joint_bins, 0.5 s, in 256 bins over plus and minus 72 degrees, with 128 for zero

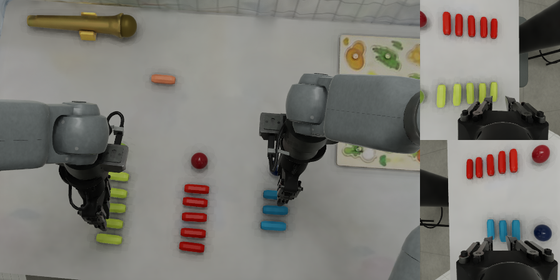R joints 50 73 -128 99 80 -22 -39, 311 -137 87, -37 6 -93, 93 1 -37, 27. L joints -43 -47 115 -112 -53 38 41, 231 197 102, -37 -8 -92, -93 1 38, 27. Camera 118 -16 1331, 23 2 -97, 9 -100 0

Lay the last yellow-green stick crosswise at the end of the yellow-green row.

128 128 128 128 128 128 128 76 126 126 130 128 126 127 127 76
